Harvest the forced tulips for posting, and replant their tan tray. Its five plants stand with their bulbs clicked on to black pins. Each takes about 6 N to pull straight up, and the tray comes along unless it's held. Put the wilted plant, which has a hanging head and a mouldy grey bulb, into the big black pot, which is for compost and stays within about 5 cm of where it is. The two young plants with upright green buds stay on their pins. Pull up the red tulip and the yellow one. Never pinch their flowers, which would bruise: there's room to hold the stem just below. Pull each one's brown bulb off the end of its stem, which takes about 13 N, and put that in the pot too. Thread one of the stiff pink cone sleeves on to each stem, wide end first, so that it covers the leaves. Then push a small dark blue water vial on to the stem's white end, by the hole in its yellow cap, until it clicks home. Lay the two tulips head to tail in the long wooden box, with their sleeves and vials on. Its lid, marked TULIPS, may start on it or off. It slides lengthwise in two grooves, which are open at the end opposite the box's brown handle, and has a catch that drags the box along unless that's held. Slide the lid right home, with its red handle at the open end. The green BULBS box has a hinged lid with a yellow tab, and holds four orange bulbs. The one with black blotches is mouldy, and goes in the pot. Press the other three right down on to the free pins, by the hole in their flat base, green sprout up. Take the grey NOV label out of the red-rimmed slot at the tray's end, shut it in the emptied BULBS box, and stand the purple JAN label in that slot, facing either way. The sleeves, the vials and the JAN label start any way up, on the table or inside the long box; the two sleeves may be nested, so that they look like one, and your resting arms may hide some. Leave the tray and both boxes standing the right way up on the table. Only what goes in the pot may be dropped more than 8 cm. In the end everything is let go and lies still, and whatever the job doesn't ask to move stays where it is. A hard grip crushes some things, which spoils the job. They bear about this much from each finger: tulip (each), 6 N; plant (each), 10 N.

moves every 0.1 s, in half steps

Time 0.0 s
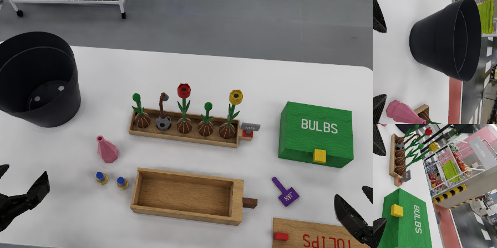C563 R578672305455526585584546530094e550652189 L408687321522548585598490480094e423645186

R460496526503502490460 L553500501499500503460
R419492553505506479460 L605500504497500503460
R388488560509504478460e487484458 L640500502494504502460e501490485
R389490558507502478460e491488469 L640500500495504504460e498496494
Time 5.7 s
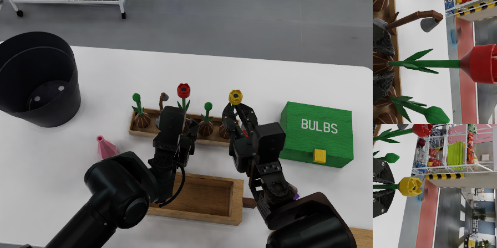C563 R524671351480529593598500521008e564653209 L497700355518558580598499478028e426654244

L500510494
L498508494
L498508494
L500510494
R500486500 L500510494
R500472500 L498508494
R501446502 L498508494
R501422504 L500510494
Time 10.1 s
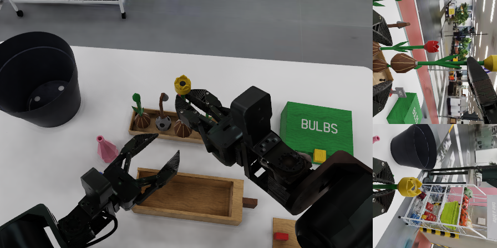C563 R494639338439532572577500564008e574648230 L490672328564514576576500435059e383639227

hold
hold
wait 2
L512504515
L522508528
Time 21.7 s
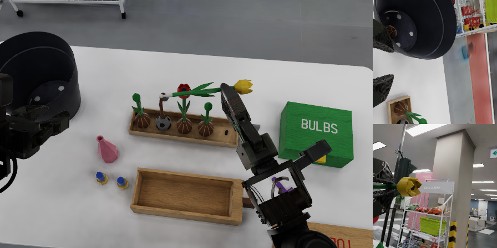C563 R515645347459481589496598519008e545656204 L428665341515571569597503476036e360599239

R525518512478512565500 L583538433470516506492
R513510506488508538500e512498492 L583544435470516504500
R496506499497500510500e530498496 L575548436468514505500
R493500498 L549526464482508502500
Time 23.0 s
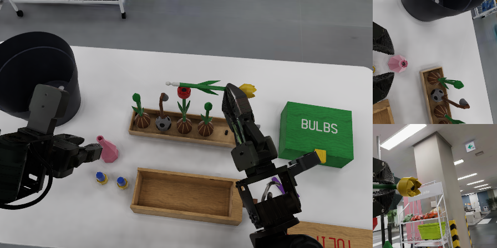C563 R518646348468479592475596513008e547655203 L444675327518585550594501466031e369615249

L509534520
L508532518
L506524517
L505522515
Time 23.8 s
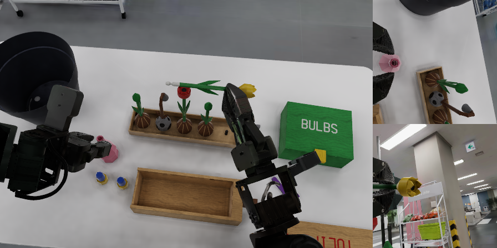C563 R518646348468479592475596513008e547655203 L447684332518585550594500466031e374622251

L503512508
L503512508
L503510508
L499504504
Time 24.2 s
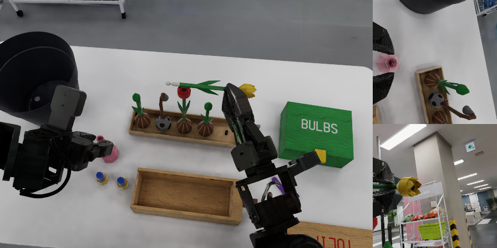C563 R518646348468479592475596513008e547655203 L447686334518585550594500466031e375623252

hold
hold
hold
L499500503500500500468
L499500503500500500468
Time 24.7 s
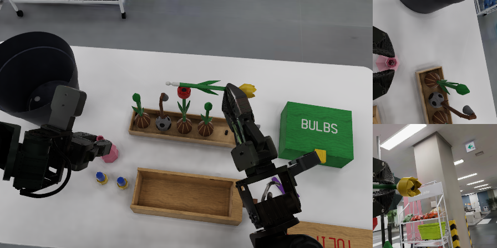C563 R518646348468479592475596513008e547655203 L447686334518585549594500466022e375623252

L499498503502500499478
L500498500502500499484
L499500498500500500484
L500500500500500500484
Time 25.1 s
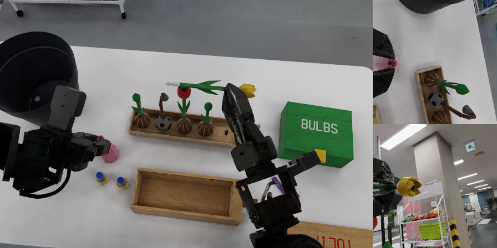C563 R518646348468479592475596513008e547655203 L447686334518585550594500466017e375623252

L500484500
L500466500
L499442504
L499428504
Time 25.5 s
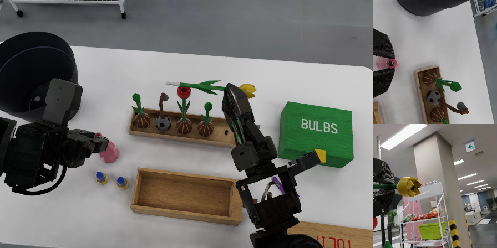C563 R518646348468479592475596513008e547655203 L447679333518585549594500466017e374620253

L500418506
L500416506
L500450506
L499482504
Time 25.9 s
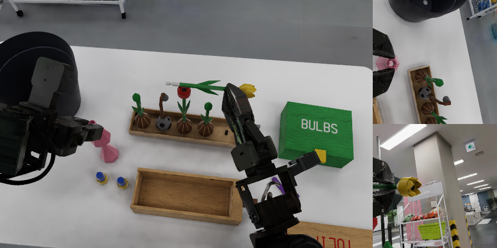C563 R518646348468479592475596513008e547655203 L447666334518585550594500466017e372616256

hold
hold
L515474507505506471490
L532450514511512439490
L524438521514508432490
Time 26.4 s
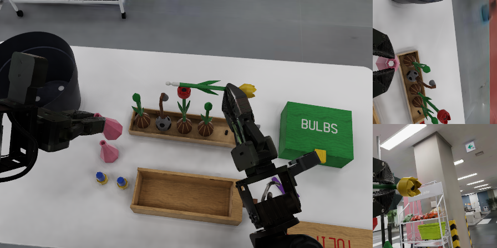C563 R518646348468479592475596513008e547655203 L453659336545573552588475459017e368614248

L529440515512510432490
L524444515513510434490
L525446517512510432490
L527448516510510431490e538576463
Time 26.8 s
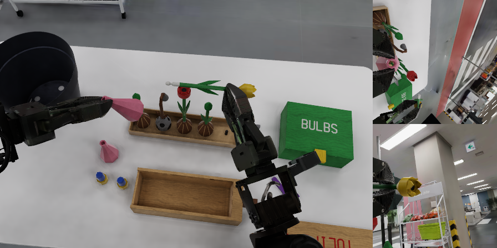C563 R518646348468479592475596513008e547655203 L461645339578535551561441447017e368619236

L528446520510510431490e553584482
L529442524512508430490
L531442523512510430490
L519470512505506460490
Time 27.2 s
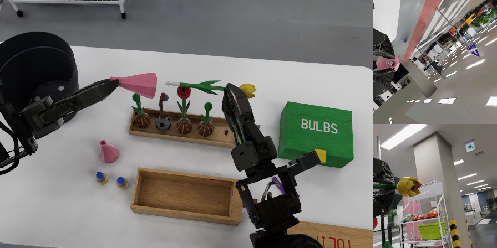C563 R518646348468479592475596513008e547655203 L467634342589491545524425439017e378633235

L505498507501500489490
hold
hold
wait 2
L526504502499502503490
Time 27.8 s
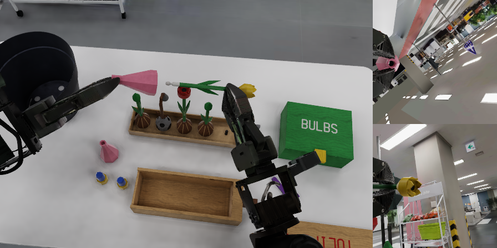C563 R518646348468479592475596513008e547655203 L467633343588488545522424438017e380635235

L548510504499502504490
L566512502
L573514502
L551508501
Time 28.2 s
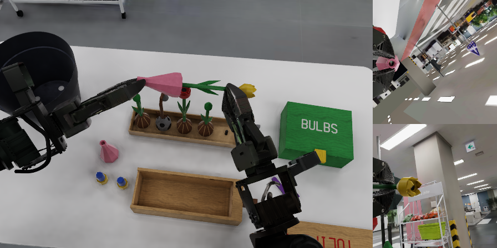C563 R518646348468479592475596513008e547655203 L479637344589490545523424439017e386639239

L549506500
L554512504
L540508499
L532506502
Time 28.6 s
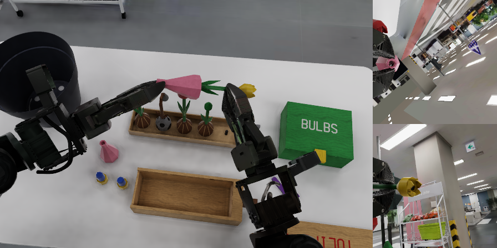C563 R518646348468479592475596513008e547655203 L488638344589490545523425438017e391643241

L537508504
L540510501
L522504501
L516504503
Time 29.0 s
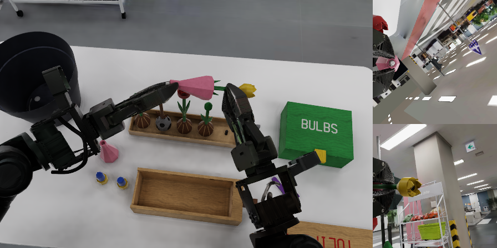C563 R518646348468479592475596513008e547655203 L494640344589490545523424438017e395645242

L518504502
L520504502
L517504500
L515504501
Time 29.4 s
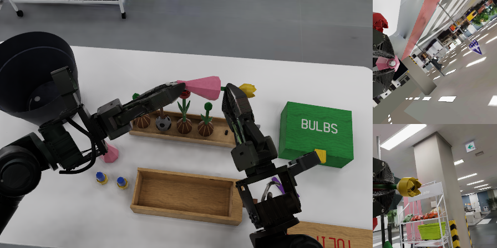C563 R518646348468479592475596513008e547655203 L498641345589490545523424438017e397646243

L515504501
L514502504
L511502502
L504500501e513506500
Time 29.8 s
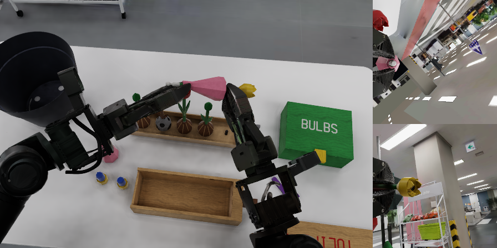C563 R518646348468479592475596513008e547655203 L500641345589490545523425438017e399646243

hold
hold
hold
hold
L500500500500500500514
